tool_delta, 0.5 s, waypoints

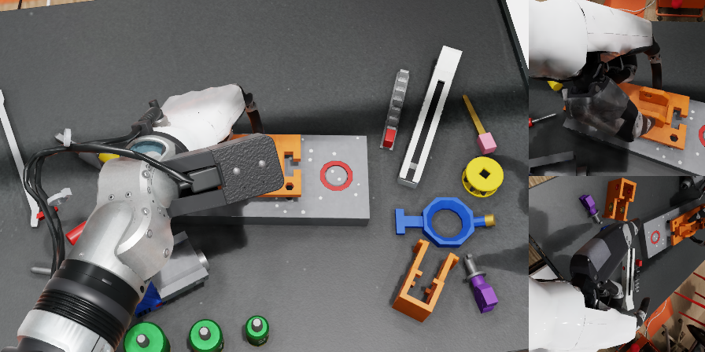R 243 610 263, -91 41 9, 7 -5 100, 95, tips 12 46 184, 1 163 180, -11 82 116, -28 85 117, -46 87 119. L -5 695 318, 50 87 0, 0 0 -100, 35, tips 6 -76 185, -4 -129 181, -16 -83 118, -33 -83 117, -51 -87 118. Camera 769, 0 92 39, 100 0 0

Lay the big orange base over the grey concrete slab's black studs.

R500500500500500500500 L500502502499499501466t500500500
